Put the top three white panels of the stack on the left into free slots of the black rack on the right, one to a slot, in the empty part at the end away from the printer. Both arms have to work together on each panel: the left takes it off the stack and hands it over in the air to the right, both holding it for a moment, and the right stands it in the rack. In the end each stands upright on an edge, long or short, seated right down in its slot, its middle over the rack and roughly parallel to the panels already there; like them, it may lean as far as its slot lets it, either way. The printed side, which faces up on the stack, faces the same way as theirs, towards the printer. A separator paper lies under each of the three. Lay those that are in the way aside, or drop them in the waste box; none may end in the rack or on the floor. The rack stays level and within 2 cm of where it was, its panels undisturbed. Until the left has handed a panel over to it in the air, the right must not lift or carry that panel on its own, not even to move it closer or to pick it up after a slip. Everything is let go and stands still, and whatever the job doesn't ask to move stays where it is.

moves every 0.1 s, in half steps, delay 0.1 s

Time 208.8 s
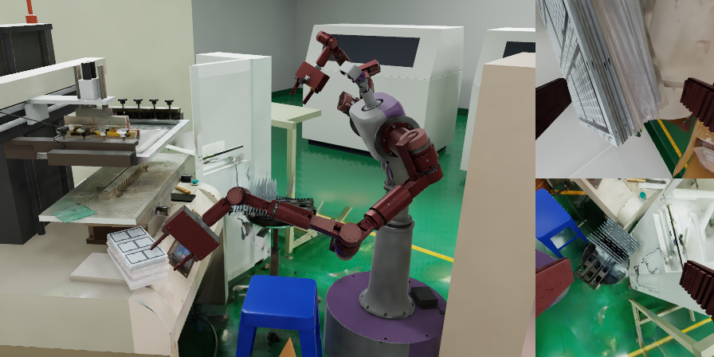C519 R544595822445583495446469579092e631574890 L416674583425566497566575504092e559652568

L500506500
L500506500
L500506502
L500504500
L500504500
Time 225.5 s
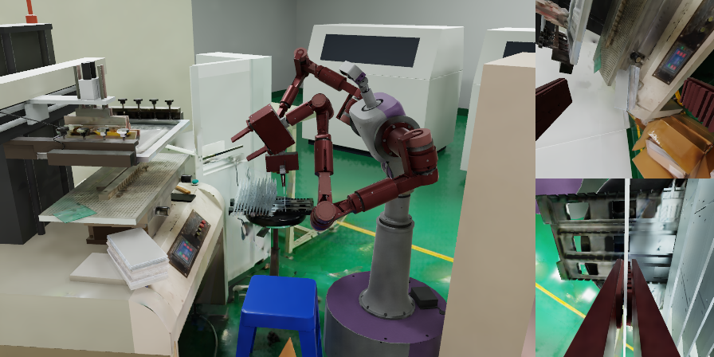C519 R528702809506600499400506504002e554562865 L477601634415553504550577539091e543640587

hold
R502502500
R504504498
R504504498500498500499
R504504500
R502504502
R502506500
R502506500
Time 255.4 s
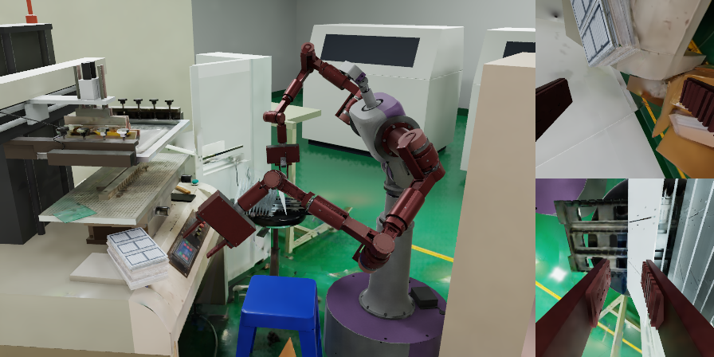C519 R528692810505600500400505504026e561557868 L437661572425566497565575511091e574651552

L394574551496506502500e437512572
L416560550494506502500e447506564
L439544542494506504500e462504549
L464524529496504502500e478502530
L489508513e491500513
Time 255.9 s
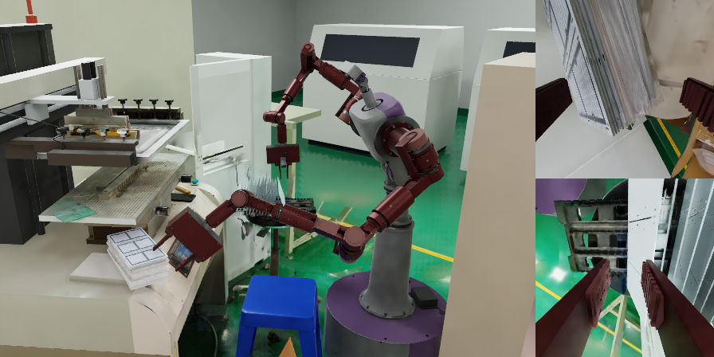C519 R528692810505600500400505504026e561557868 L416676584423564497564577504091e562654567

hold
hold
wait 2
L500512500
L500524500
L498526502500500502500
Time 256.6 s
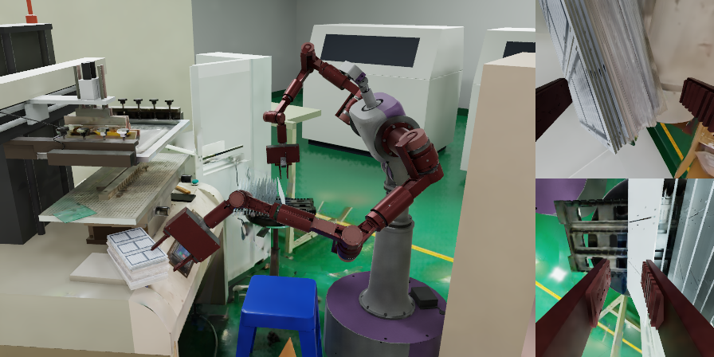C519 R528692810505600500400505504026e561557868 L416677584423564497564577504091e561654568

L500524502
L510510495
L521504485
L525504482
L525506482
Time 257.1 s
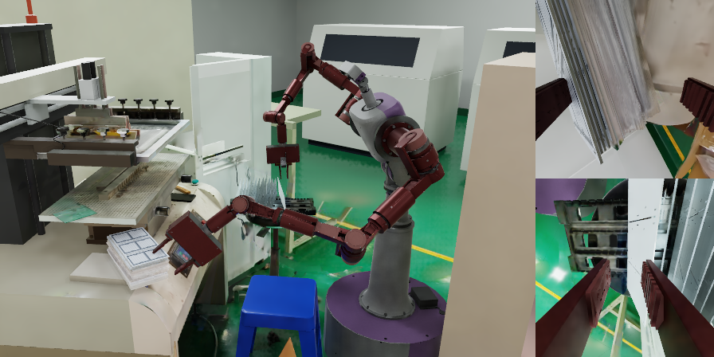C519 R528692810505600500400505504026e561557868 L418678583422562498562578503092e564656566

L519506485
L519502487
L523504486
L523504482
L523504482
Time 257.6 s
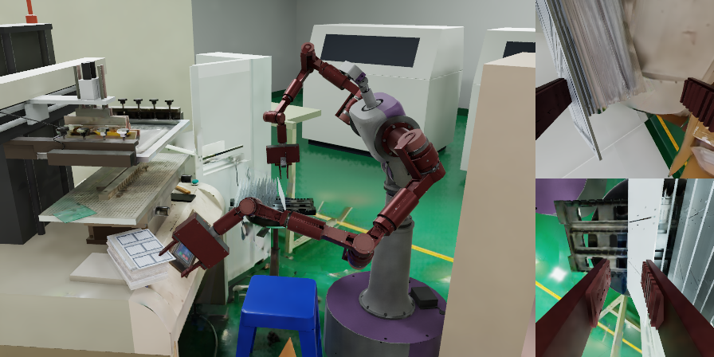C519 R528692810505600500400505504026e561557868 L424679579422562498562578503092e570659562

L519504487
L507494490499500516500
L497486490498500532500
L495482490497500536500
L497488490498500534500
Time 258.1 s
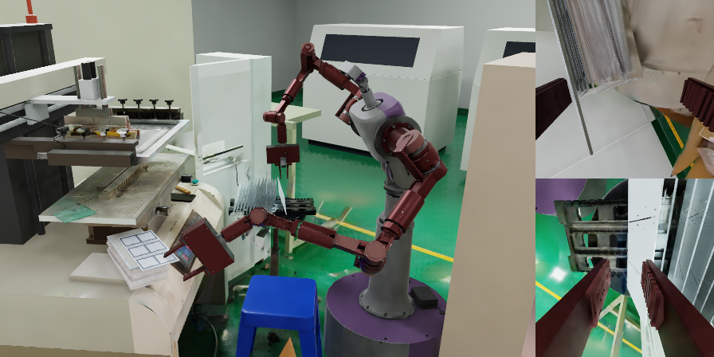C519 R528692810505600500400505504026e561557868 L425677575412547496547588502092e579665561

L497484492498500534500
L497482492498500534500
L494484494498502534500
L494486494498500534500
L494484494499500536500
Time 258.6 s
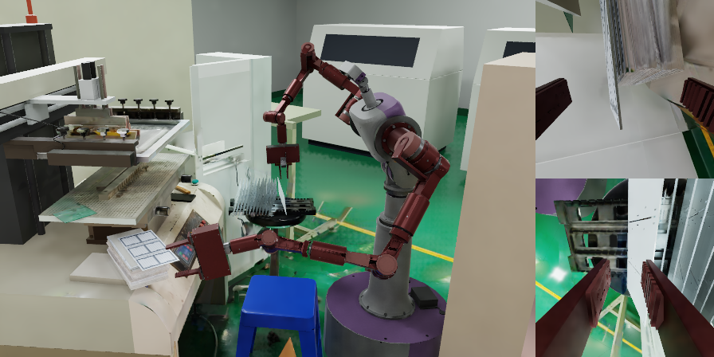C519 R528692810505600500400505504026e561557868 L424670573401515496515599500092e588677570

L494482494499500536500
L498492502501500520500
L500500506
L500500502
hold
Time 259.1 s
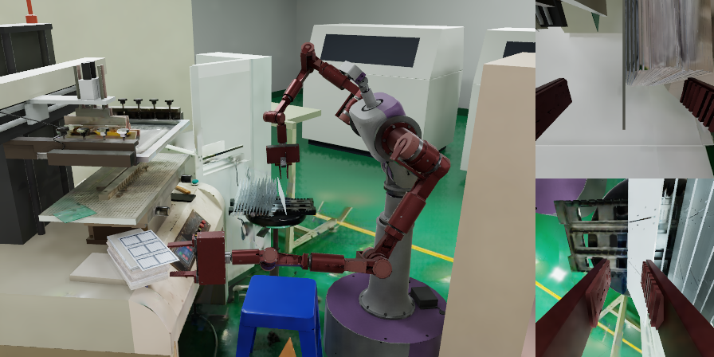C519 R528692810505600500400505504026e561557868 L423670572400500496500600500092e590686586

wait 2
L500500500500500500460
L500500500500500500460
L500498500500500500460
L500500500500500500460
L500500500500500500461
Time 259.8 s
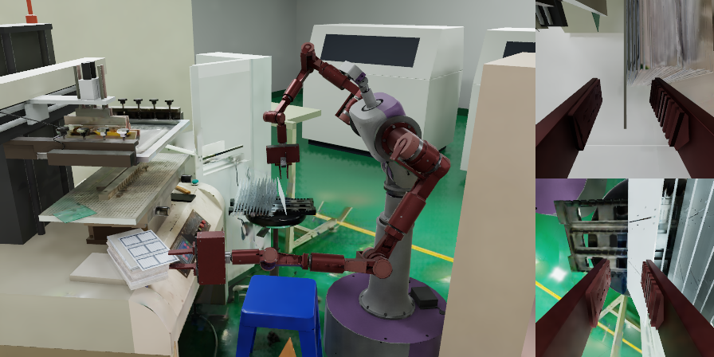C519 R528692810505600500400505504026e561557868 L423669572400500496500600500024e590686586

L500500500500500500476
hold
hold
hold
L530472494498500494499
L561444486499500490499
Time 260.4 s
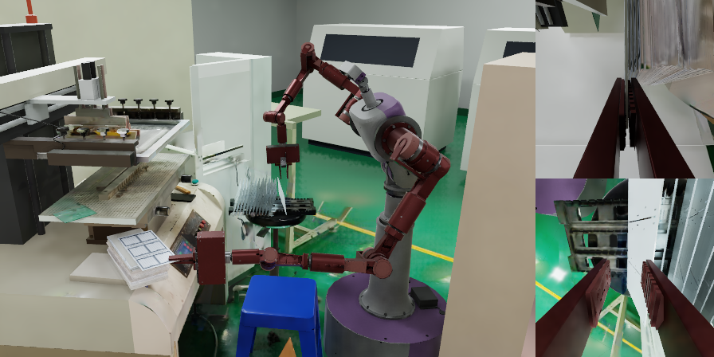C519 R528692810505600500400505504026e561557868 L426667572400501496502600499001e592684580

L576442477495500486499
L580444476495500484499
L581446484495500482499
L579442488497500482499
L565442517503498482499
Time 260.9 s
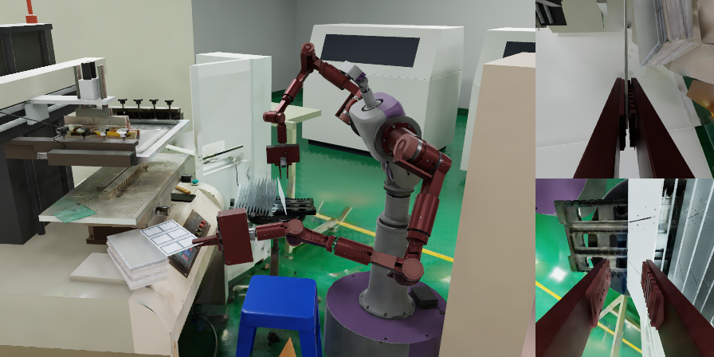C519 R528692810505600500400505504026e561557868 L447650568401516496516599497001e603671554

L551438546509498485499
L539440565511498487499
L532442579513498489499
L531444576515498489499
L528444578517498489499
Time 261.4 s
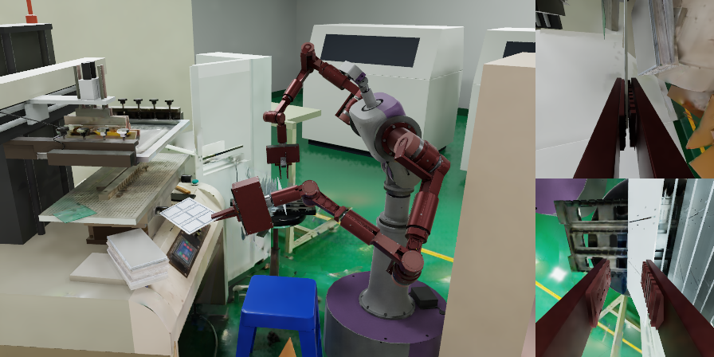C519 R528692810505600500400505504026e561557868 L458636585405530496530595508001e596663549

L528444578515498487499
L528442578515498487499
L528442578515498489499
L530442578515498489499
L530442580515498489499
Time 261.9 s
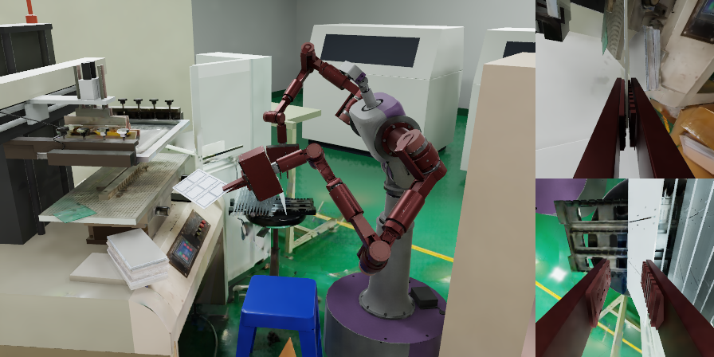C519 R528692810505600500400505504026e561557868 L466622605409542499540589523001e573657560

L528442580515498489499e402464575
L528442582515498489499e404460585
L530442580515498489499
L530440582515498489499
L530442582515498487499
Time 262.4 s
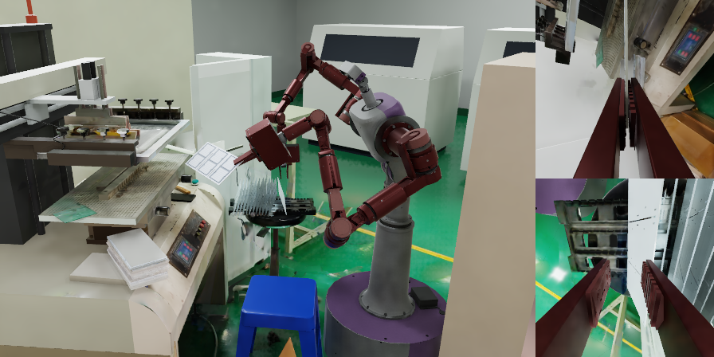C519 R528692810505600500400505504026e561557868 L474607627414551503549579536001e551647577

L517466547509500493499
L505488514
hold
hold
hold
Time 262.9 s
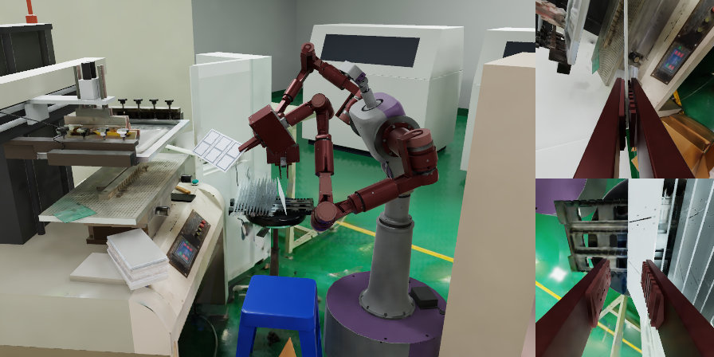C519 R528692809505600500400505504026e559556864 L477602634416554505552576539001e543640585

R480494495502498504500e495496492
R426474475503492514500e480486472
R360442446504484528500e462474445
R308404404505476540500e450462418
R282366352505472548500e444456392
R284332296500468554500e443452366
R383396367498480532500e470472418
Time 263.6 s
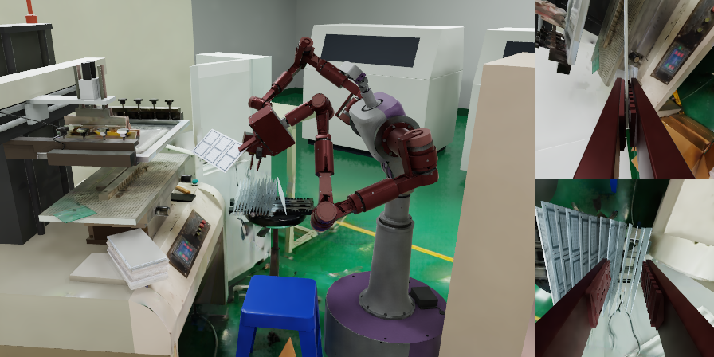C519 R478663778467594500407467482026e549548845 L477602634416554505552576539001e543640585

R405384341498478530500e475476408
R386318243495468544500e466468355
R437376317494478530500e483478403
R471384315492480526500e491484403
R485334230488470533500e494482355
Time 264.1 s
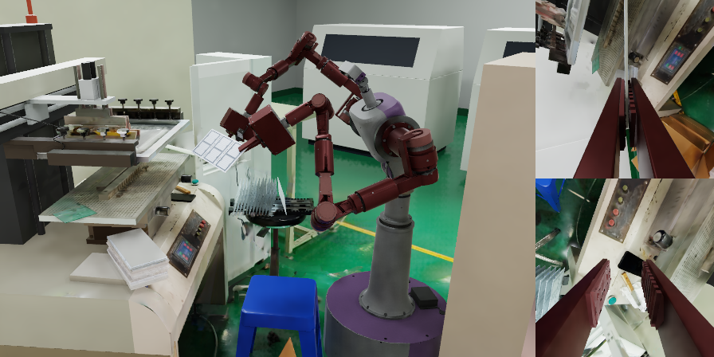C519 R457629731442581487426442467026e543541815 L477602634416554505552576539001e543640585

R503390316488480521500e501488406
R528410334491482517500e506494410
R547384285487478519500e513498381
R570392282485476517500e519502381
R563430344489482511500e518504411
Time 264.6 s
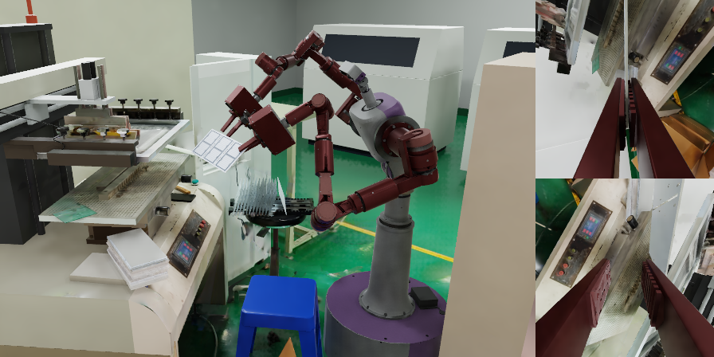C519 R468597671434565463448424462026e543540789 L477602634416554505552576539001e543640585

R542464411494490506500e512504449
R514486467e505502480
R502498494
hold
hold
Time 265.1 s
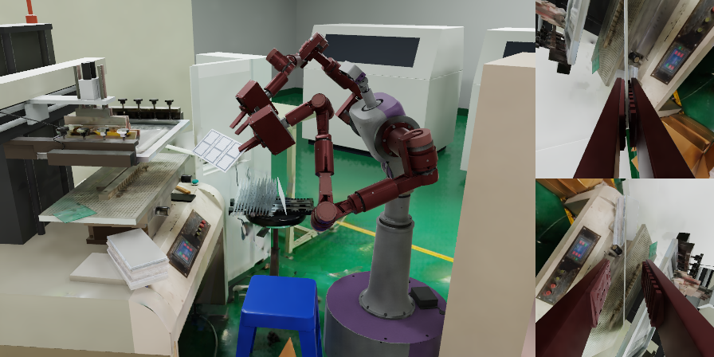C519 R472593660434562458451422461026e545542777 L477602634416554505552576539001e543640585

hold
R479518486e489518481
R440554464e473552452
R435564461e472558448
R475542478e486532471
R496510496
hold
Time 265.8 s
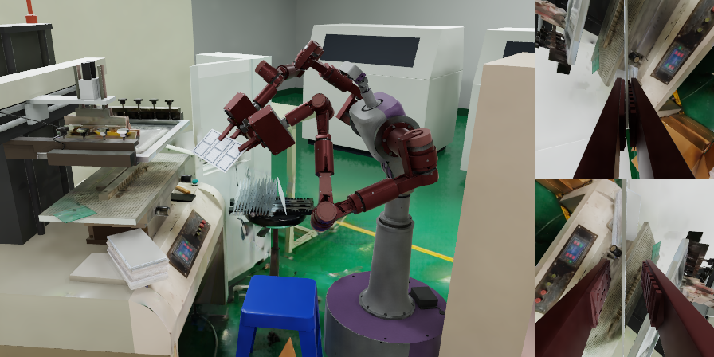C519 R462602655434562459451422461026e541549771 L477602634416554505552576539001e543640585

hold
hold
R502500498500500500474
R500500500500500500474
R500500500500500500495
hold
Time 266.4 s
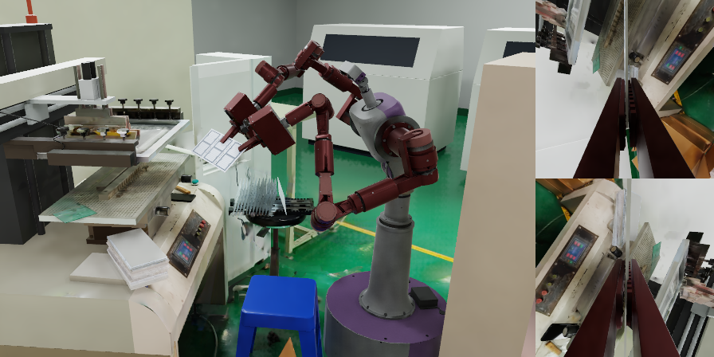C519 R462603655434563459450422462001e541549771 L477602633416554505551577539001e543640585

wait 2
L500500500500500500540
L500500500500500500540
L500500500500500500540
L500500500500500500540
L500500500498500500537
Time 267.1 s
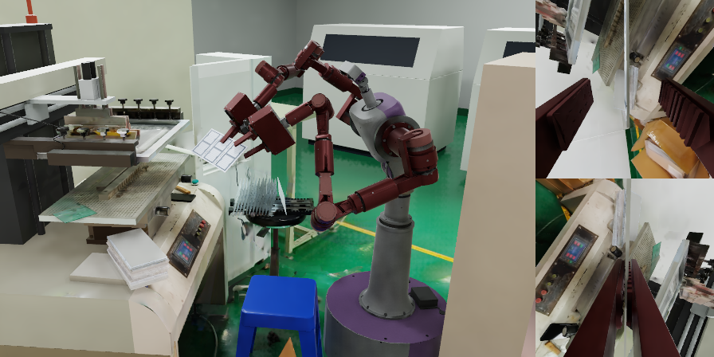C519 R462603655434563459451422461002e541549771 L477602633416554505551576539075e543640585

L500500500500500500516
hold
hold
hold
R495500512502502498499e500498506
R484508549504506498499e496490528
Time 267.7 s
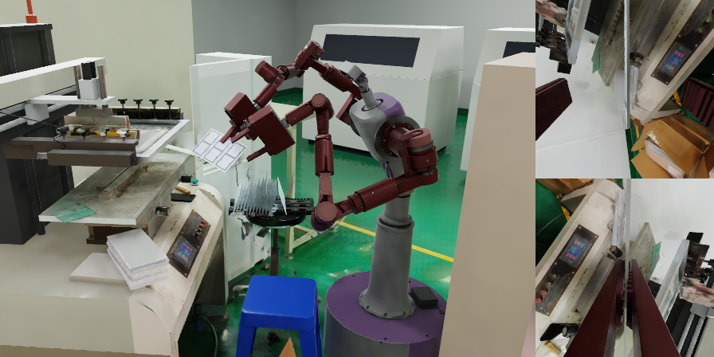C519 R462603655434563459450422461002e541548775 L477602633416554505551576539091e543640585

R471520600508510497499e494478560
R459530651513514493499e496470588
R462544696515520487499e500466612
R473560739515526483499e507466633
R495576770516530477499e519468652
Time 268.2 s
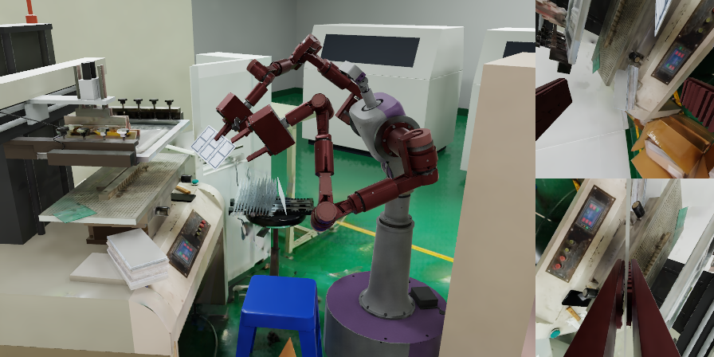C519 R453612699435572477438432461002e542542797 L477602633416554505551576539091e543640585

R525592789516532471499e533476659
R563606793512534467499e546484666
R606618784509536461499e560496669
R646624763505536456499e571510661
R677622723499534454499e579520652
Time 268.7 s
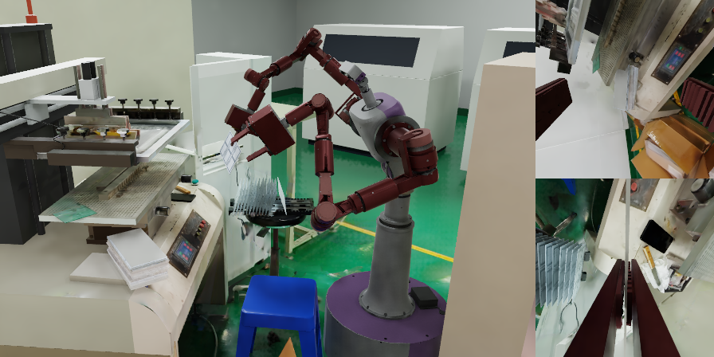C519 R475642774460592504410462479002e554539838 L477602633416554505551576539091e543640585

R696614678495530454499e580530636
R699600631491526455499e580536618
R688582588489522461499e573540597
R665562554490518467499e561538577
R624542529492512475499e544530551
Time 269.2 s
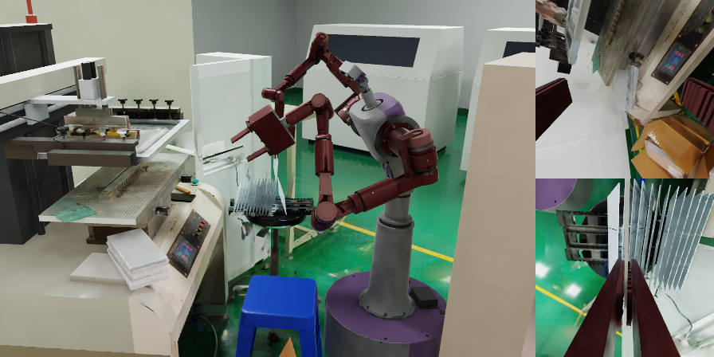C519 R526667807499600502400499501002e571546866 L477602633416554505551576539091e543640585

R571524513495506486499e526518528
R524508506e509508511
R506500500
hold
hold
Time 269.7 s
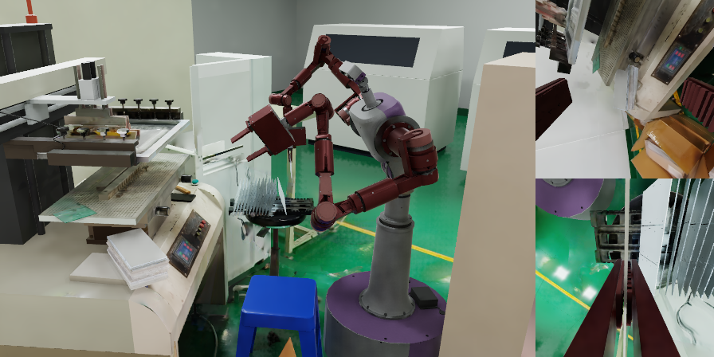C519 R536670808506600500400506504002e574551871 L477602633416554505551576539091e543640585

hold
R498520502e488506497
R490566503502502500499e457518489
R492616503e425532481
R504640502e414546476
R518632499498498498499e421552478
R520588497e449538486
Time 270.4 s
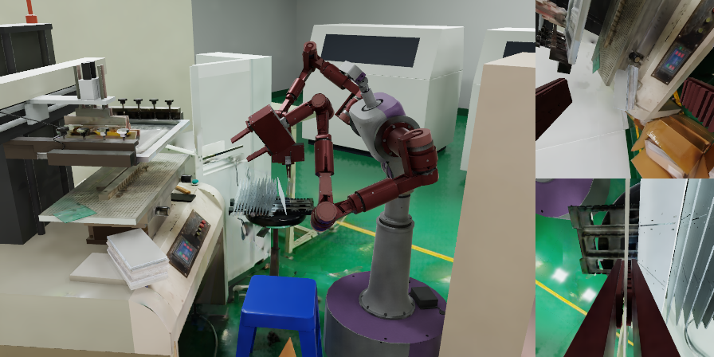C519 R535697808505600499400506505002e562557868 L477602633416554505551576539091e543640585

R514534499e480516495
R504506500
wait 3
R498502500
R496506502
R496506500500498500499
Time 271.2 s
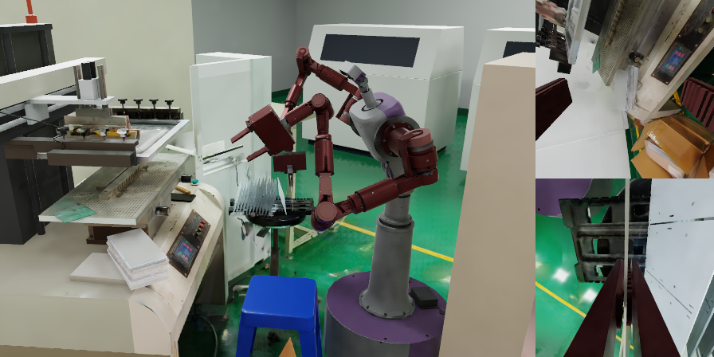C519 R536701808506600499400506505002e556561867 L477602633416554505551576539091e543640585

R496506500
R498506500
R500506500
R500508500
R500508500
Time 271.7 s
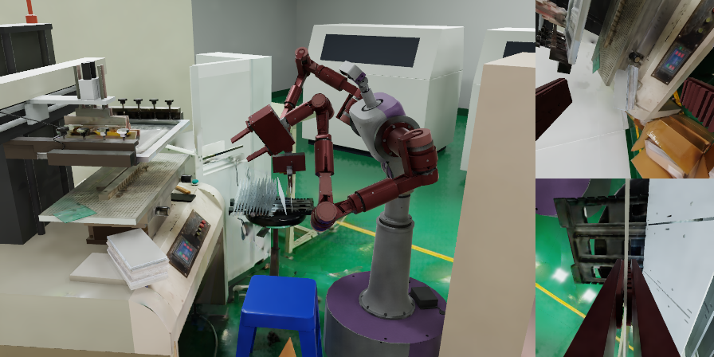C519 R536703808506600499400506504002e555562866 L477602633416554505551576539091e543640585

R502508500
R500506500
hold
R500502500
R498502502
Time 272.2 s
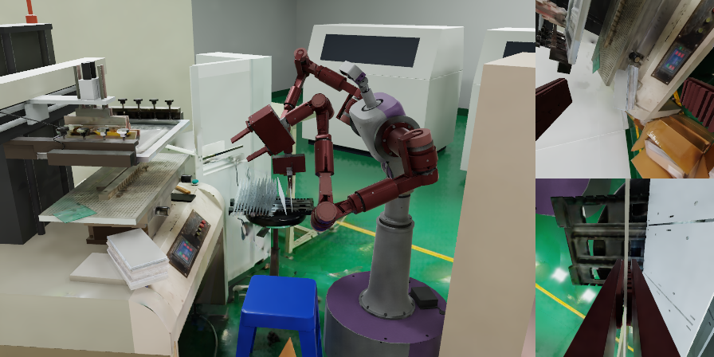C519 R536704808506600499400506504002e554563866 L477602633416554505551576539091e543640585

R496502502
R496502500
R496502500
hold
hold
R500498500
hold
hold
hold
hold
hold
hold
hold
hold
hold
R500498500
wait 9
R502500500
R504500500
R504500500
R504500500
R504500498
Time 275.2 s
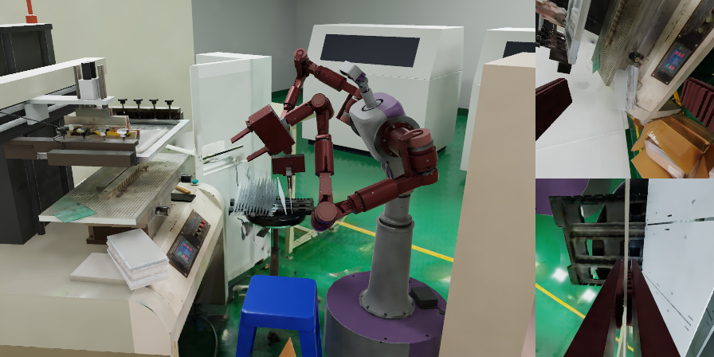C519 R535704808506600499400506504002e554563866 L477602633416554505551576539091e543640585

R504502498
R504504500
R504504500
R502500500
hold
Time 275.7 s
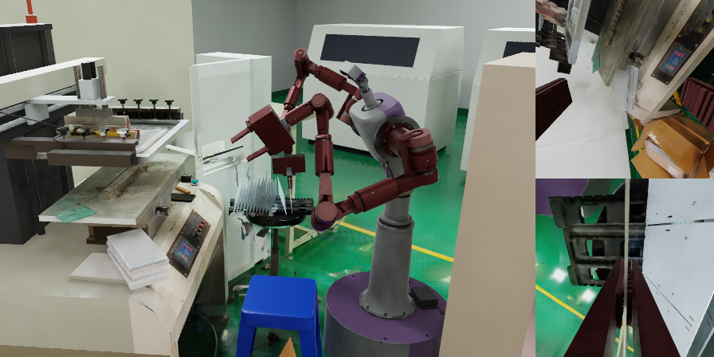C519 R536704808506600499400506504002e554563866 L477602633416554505551576539091e543640585

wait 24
R502500500
R502500500500498500499
R504500500
R504500500
R504500500
R504502500
R504504500
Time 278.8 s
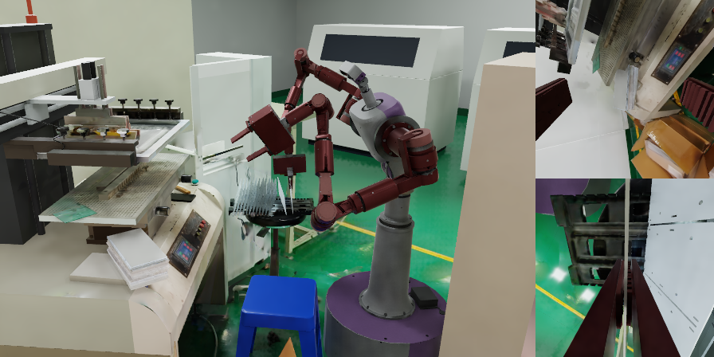C519 R537705808505600499400505503002e554563866 L477602633416554505551576539091e543640585

R504504498
hold
R502502500
hold
R500502500
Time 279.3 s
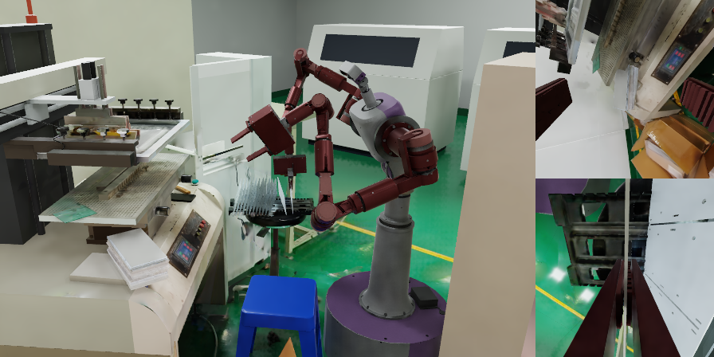C519 R537705808505600499400505503002e554563866 L477602633416554505551576539091e543640585

hold
hold
hold
hold
hold
R500502500
hold
hold
hold
hold
hold
hold
R500502500
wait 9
R500500500500500500525
R500500500500500500525
R500500500500500500510
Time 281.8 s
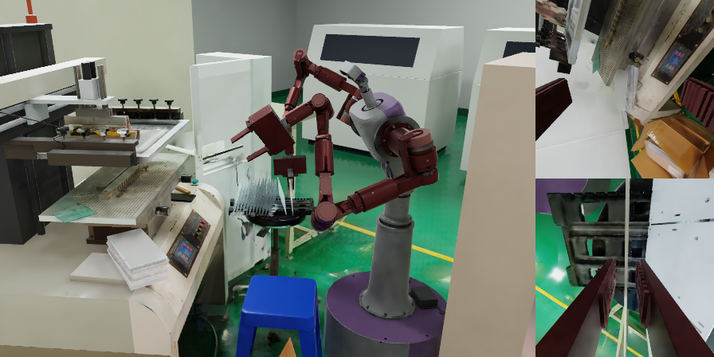C519 R537706808505600499400505503026e554563866 L477602633416554505551576539091e543640585

hold
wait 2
R498480500
R498460500
R496434500
R492414499
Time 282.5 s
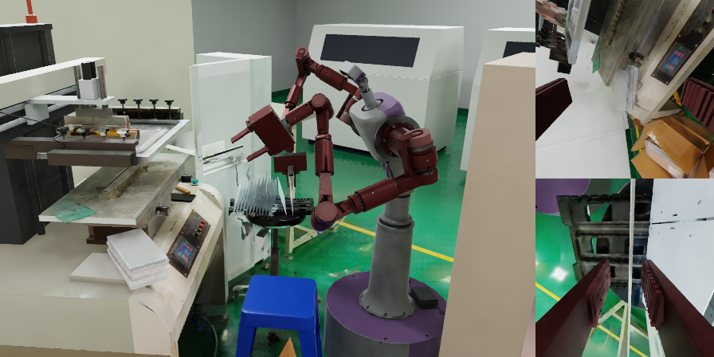C519 R537698808506600500400506503026e557560867 L477602633416554505551576539091e543640585

R492448499
R496488500
hold
hold
L492504499e502502498
L470516500496502498500e505506492
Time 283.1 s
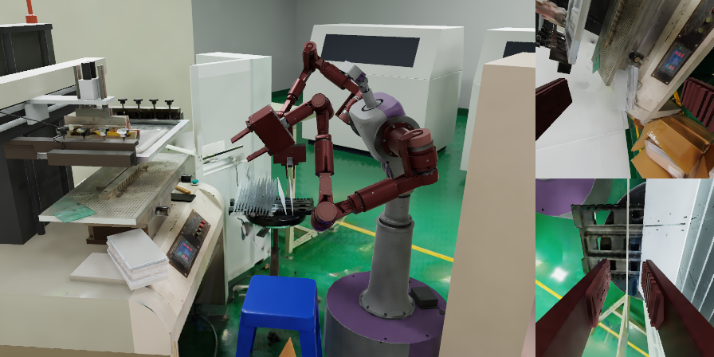C519 R536691808505600499400505504026e563556869 L476602634416554506551576539091e544641585

L444532496492506495500e509508489
L420550490490508493500e515514483
L401572481489508491500e518518479
L390590468487510491500e522520475
L381608449487510491500e524522472
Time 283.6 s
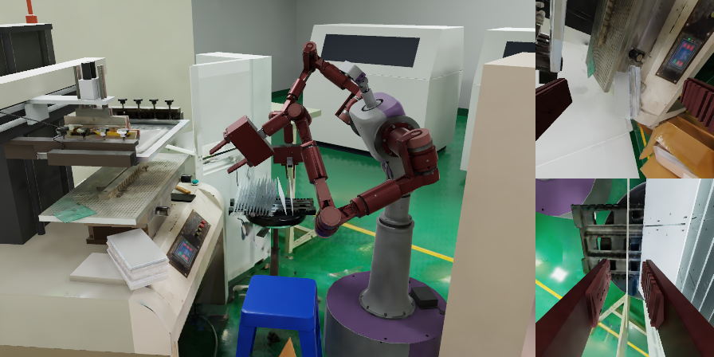C519 R536691808505600499400505504026e563556869 L453617630419559506558577528091e547644580

L381622431487508491500e526522470
L390632416486508493500e528520472
L401642399484506493500e528520472
L416638392484504497500e528518474
L436630387486502497500e528516474
